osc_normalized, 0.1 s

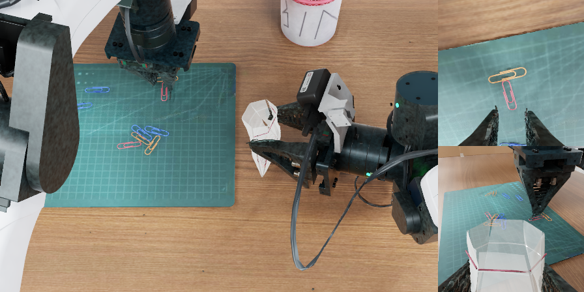R 369 -16 70, 32 93 -19, 94 -33 -2, 48. L 467 120 38, 2 -1 -100, -19 -98 1, 21. Camera -22 7 715, 50 5 -87, 4 -100 -3

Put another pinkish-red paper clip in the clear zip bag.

[0.000, 0.000, 0.000, 0.000, 0.000, 0.000, 0.08, 0.000, -0.001, -0.005, -0.007, 0.007, 0.081, 0.53]
